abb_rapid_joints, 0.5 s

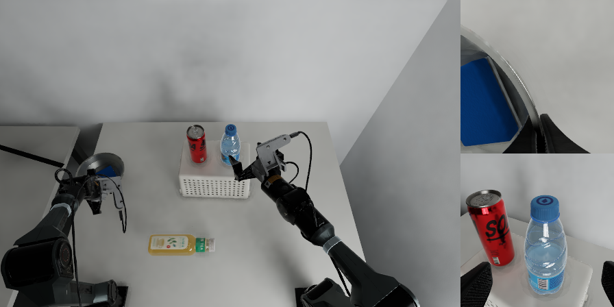R joints 30 71 -54 5 9 -3, 346 -99 299, 81 46 -36, 49 -87 -2, 93. L joints 13 87 -48 -1 34 88, 320 387 90, 38 10 -92, -89 -23 -39, 6. Camera -99 -42 959, 56 -1 -83, 0 -100 2
T_ROB_R: MoveAbsJ [30.1,70.7,-54.3,4.8,8.7,-3.2], vmax, fine, tool0;
T_ROB_R: g_MoveTo 93.0;
T_ROB_L: MoveAbsJ [12.9,87.0,-47.9,-0.6,33.8,88.4], vmax, fine, tool0;
T_ROB_L: g_MoveTo 5.8;

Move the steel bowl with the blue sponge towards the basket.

T_ROB_R: MoveAbsJ [29.7,72.6,-53.8,7.7,9.5,-6.3], vmax, fine, tool0;
T_ROB_R: g_MoveTo 93.8;
T_ROB_L: MoveAbsJ [6.7,89.9,-42.6,0.1,23.8,85.7], vmax, fine, tool0;
T_ROB_L: g_MoveTo 0.0;
